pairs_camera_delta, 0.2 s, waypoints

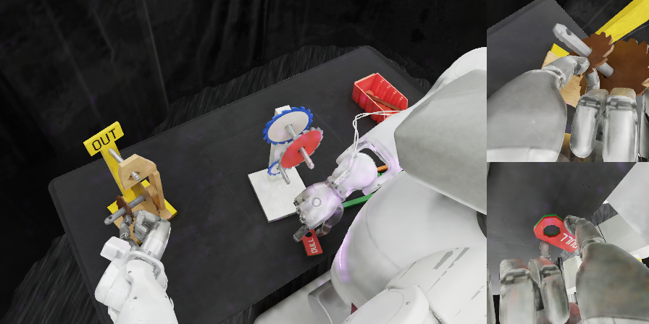R 170 185 981, -7 60 80, 97 -14 19, 36, tips -47 -74 199, -46 -120 200, -24 -78 98, -3 -82 92, 18 -87 80. L -260 126 886, -64 -56 53, 77 -42 48, 2, tips -39 87 190, -40 95 189, -25 75 101, -5 77 96, 15 81 86. Camera 960, 1 -56 -83

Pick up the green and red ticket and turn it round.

R: position x=+2 y=-32 z=+5 rotation rx=-6.1 ry=-0.1 rz=+13.1 grip=-12 thumb thumb_x=+0 thumb_y=+0 thumb_z=+0 | L: position x=+0 y=+0 z=+0 rotation rx=-0.1 ry=+0.0 rz=+0.0 grip=-2 thumb thumb_x=+0 thumb_y=+0 thumb_z=+0 ring ring_x=+0 ring_y=+0 ring_z=+0
